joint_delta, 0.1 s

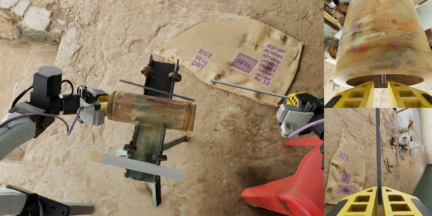R joints -12 106 80 -17 -47 -103, 492 -295 902, 65 61 -46, 56 4 83, 4. L joints 0 86 41 0 51 78, 345 185 840, 46 -77 -44, -80 -13 -59, 15. Camera 115 -51 1654, 31 10 -95, 31 -95 0

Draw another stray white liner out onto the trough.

R544550607274558540496 L476518498529463463501
